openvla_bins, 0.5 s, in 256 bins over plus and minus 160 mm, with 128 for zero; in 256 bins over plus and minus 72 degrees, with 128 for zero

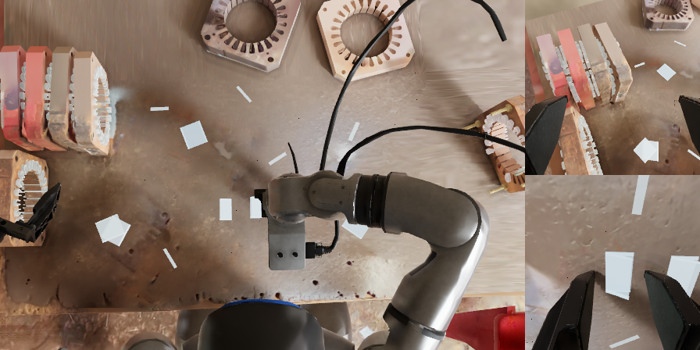R 32 49 852, 0 14 99, -100 2 -1, 35. L -274 3 635, 28 -66 70, 94 34 -5, 82. Camera 863, 2 -12 -99

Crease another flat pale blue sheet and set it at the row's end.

152 128 99 128 129 146 173 128 128 128 128 128 128 255
